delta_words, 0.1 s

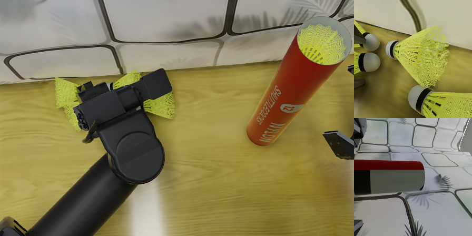R 229 567 221, -82 -43 38, 42 0 91, 107. L -178 818 289, -35 88 32, 38 44 -81, 51. Camera 844, 0 95 31, 100 0 0

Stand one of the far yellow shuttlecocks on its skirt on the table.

R right 0 tipaway 0 close 1 L left 1 tipaway 0 close 18
